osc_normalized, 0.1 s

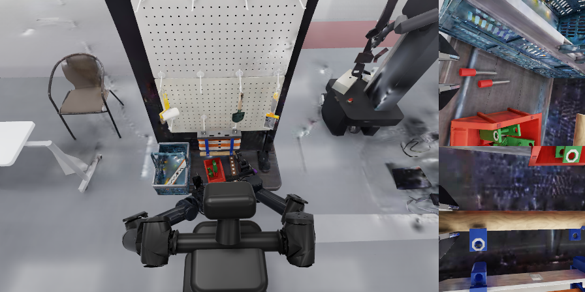R 604 -87 150, 95 30 0, 0 0 100, 24. L 412 157 69, 69 22 -69, 29 -96 -1, 27. Camera -156 18 1342, 57 1 -82, 0 -100 -1

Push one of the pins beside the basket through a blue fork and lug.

[0.002, -0.005, 0.017, 0.000, 0.000, 0.000, 1.00, 0.012, 0.007, -0.014, 0.000, 0.000, 0.000, 0.47]
